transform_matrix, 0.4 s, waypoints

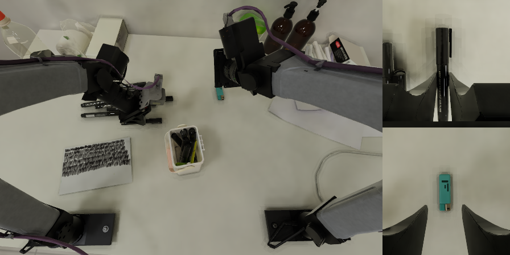R 420 -115 105, 73 6 -68, 9 -100 1, 45. L 312 149 30, -2 -53 -85, -99 -11 9, 15. Camera 53 0 564, 39 -1 -92, -2 -100 1
right matrix: 0.680 0.094 0.727 0.420 0.071 -0.995 0.063 -0.115 0.730 0.008 -0.683 0.105; gripper: 0.045
left matrix: 0.143 -0.990 -0.016 0.312 -0.842 -0.114 -0.528 0.149 0.521 0.089 -0.849 0.030; gripper: 0.015

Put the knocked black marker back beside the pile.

right gripper: 0.046
left matrix: -0.061 -0.996 -0.061 0.341 -0.804 0.085 -0.589 0.145 0.592 0.013 -0.806 0.021; gripper: 0.000
